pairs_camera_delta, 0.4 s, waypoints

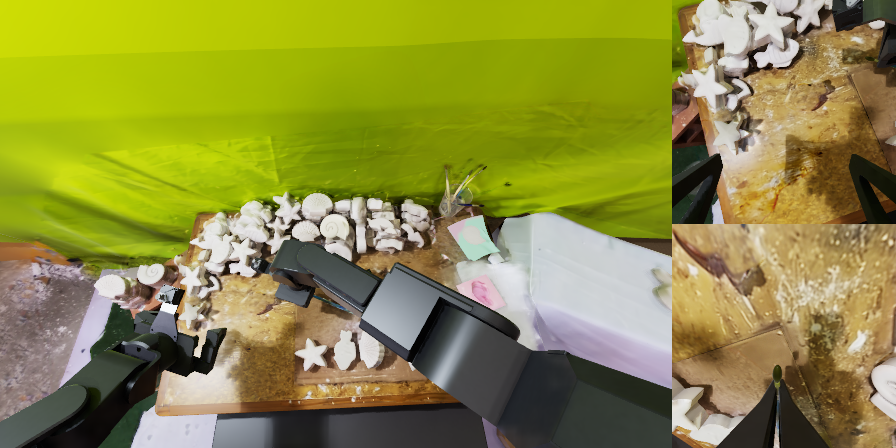R -69 157 687, 8 53 85, 33 -81 48, 1. L -259 191 559, 17 -7 98, 96 22 -15, 99. Base. Camera 727, -1 -50 -87

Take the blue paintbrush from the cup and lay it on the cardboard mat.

R: position x=-3 y=+6 z=+6 grip=-1 | L: rotation rx=-0.5 ry=+0.6 rz=-0.1 grip=+1
